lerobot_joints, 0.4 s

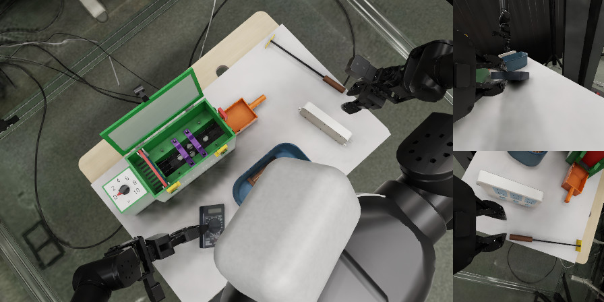R joints -51 -88 117 -97 -70 1 0, 201 -489 31, 29 12 -95, 38 -93 0, 38. L joints -41 49 -94 -78 -97 -28 41, 200 93 45, -26 -83 -49, 34 40 -85, 24. Camera 153 42 1222, 14 -12 -98, -66 -75 0
{"right_j1.pos": -50.5, "right_j2.pos": -87.7, "right_j3.pos": 117.0, "right_j4.pos": -96.5, "right_j5.pos": -70.1, "right_j6.pos": 1.1, "right_j7.pos": 0.0, "right_grip.pos": 41, "left_j1.pos": -40.7, "left_j2.pos": 48.7, "left_j3.pos": -93.7, "left_j4.pos": -77.6, "left_j5.pos": -96.9, "left_j6.pos": -28.0, "left_j7.pos": 41.1, "left_grip.pos": 25}

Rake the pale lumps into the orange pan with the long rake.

{"right_j1.pos": -54.2, "right_j2.pos": -91.2, "right_j3.pos": 113.3, "right_j4.pos": -98.5, "right_j5.pos": -78.5, "right_j6.pos": 7.6, "right_j7.pos": -0.7, "right_grip.pos": 45, "left_j1.pos": -40.7, "left_j2.pos": 48.7, "left_j3.pos": -93.7, "left_j4.pos": -77.6, "left_j5.pos": -96.9, "left_j6.pos": -28.0, "left_j7.pos": 41.1, "left_grip.pos": 11}
